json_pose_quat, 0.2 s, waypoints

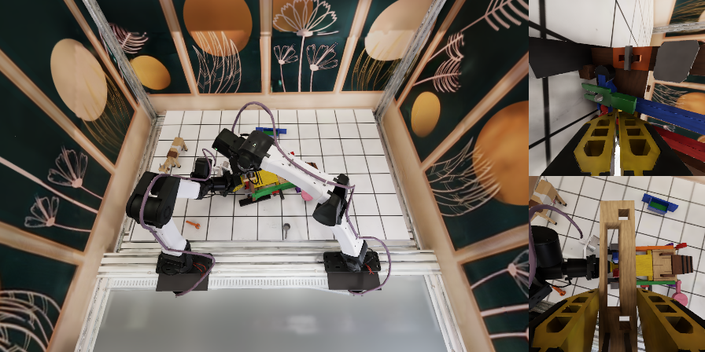R 277 72 244, 46 11 -88, 26 -97 1, 42. L 307 101 59, 26 -85 -45, 13 -43 89, 0. Camera -182 3 951, 51 1 -86, -1 -100 -1
{"right": {"position": [0.277, 0.072, 0.244], "rotation": [0.026, -0.961, -0.129, -0.243], "gripper": 0.042}, "left": {"position": [0.307, 0.101, 0.059], "rotation": [0.517, 0.843, 0.125, 0.077], "gripper": 0.000}}

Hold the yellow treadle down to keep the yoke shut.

{"right": {"position": [0.279, 0.075, 0.246], "rotation": [0.031, -0.959, -0.127, -0.251], "gripper": 0.000}, "left": {"rotation": [0.518, 0.843, 0.124, 0.076]}}
